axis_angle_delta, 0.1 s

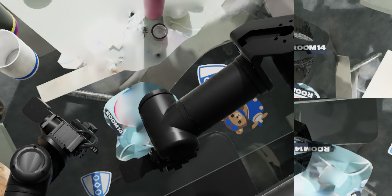R 176 1 19, 1 0 -100, 100 -4 1, 21. L 307 200 12, 1 0 -100, 42 -91 0, 35. Camera 201 54 981, 14 -7 -99, -44 -90 0

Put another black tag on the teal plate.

right position: -0.2 0.0 -0.1; rotation: -0.09 0.93 -0.36 0.2; gripper: 1.3
left position: 0.0 0.1 -0.2; rotation: 0.76 0.36 -0.55 0.2; gripper: 3.6
